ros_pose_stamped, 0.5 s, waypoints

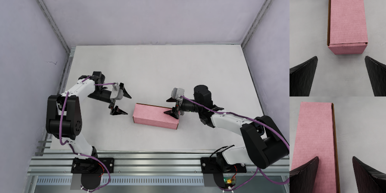R 258 -54 106, 26 92 -29, 97 -24 11, 59. L 269 139 107, -12 -92 -38, -98 18 -11, 84. Camera -167 21 946, 50 4 -87, 0 -100 -4
right_pose: {position: {x: 0.2577, y: -0.0542, z: 0.1056}, orientation: {x: -0.614, y: -0.520, z: -0.493, w: 0.332}}
right_gripper: {position: 0.0588}
left_pose: {position: {x: 0.2693, y: 0.1390, z: 0.1066}, orientation: {x: 0.508, y: -0.658, z: 0.391, w: 0.396}}
left_gripper: {position: 0.0841}

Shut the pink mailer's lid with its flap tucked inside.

right_pose: {position: {x: 0.2500, y: -0.0548, z: 0.1263}, orientation: {x: -0.624, y: -0.520, z: -0.475, w: 0.339}}
right_gripper: {position: 0.0583}
left_pose: {position: {x: 0.2576, y: 0.1464, z: 0.1131}, orientation: {x: 0.506, y: -0.662, z: 0.369, w: 0.412}}
left_gripper: {position: 0.0851}
